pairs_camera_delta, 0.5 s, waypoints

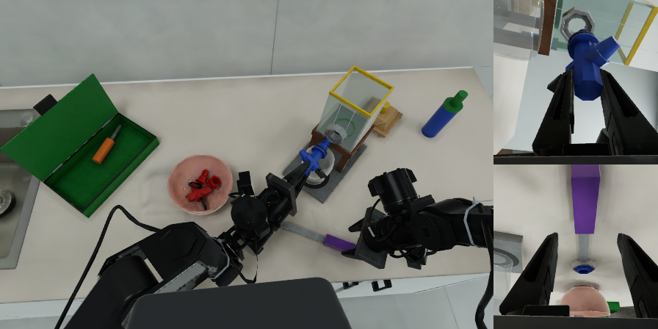R 216 160 664, -31 33 89, -39 81 -44, 45. L 117 13 644, 63 -68 36, -19 -59 -79, 20. Camera 722, 0 -47 -88

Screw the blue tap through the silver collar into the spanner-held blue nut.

R: position x=-18 y=+15 z=+47 rotation rx=+0.6 ry=-1.0 rz=-1.2 grip=+1 | L: grip=-20
